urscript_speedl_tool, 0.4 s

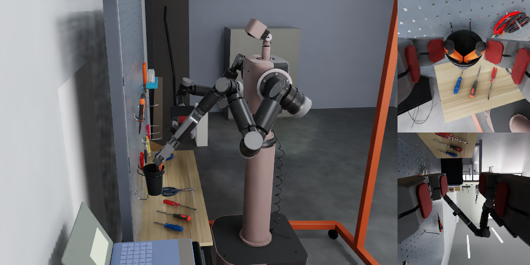R -72 698 1867, 10 28 -95, 100 -2 10, 63. L -166 639 1428, -62 78 11, 20 2 98, 46. Camera 958, 0 34 94, 100 0 0

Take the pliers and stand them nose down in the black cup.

speedl(in_tool([0.000, 0.000, 0.000, 0.00, 0.00, 0.00]), a=5) # right
rq_move(103) # right
speedl(in_tool([-0.016, -0.008, 0.017, 0.01, 0.00, 0.01]), a=5) # left
rq_move(128) # left
